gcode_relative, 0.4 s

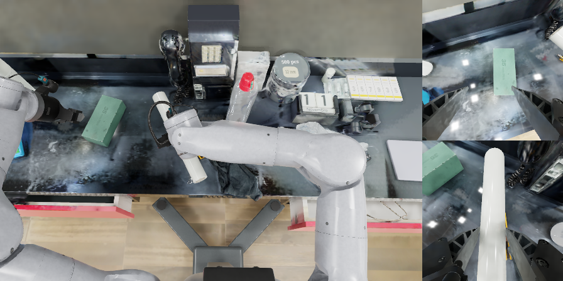R 441 149 86, 37 19 -91, 46 -89 0, 43. L 475 466 145, 33 -9 -94, -29 -96 -1, 82. Camera 114 43 899, 35 0 -94, 1 -100 0

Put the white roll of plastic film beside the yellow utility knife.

T1 G91 G1 X21.1 Y33.3 Z-1.1 A-0.1 B0.1 C-0.4 S28.7
T2 G91 G1 X0.0 Y0.0 Z0.0 A0.0 B0.0 C0.0 S82.6
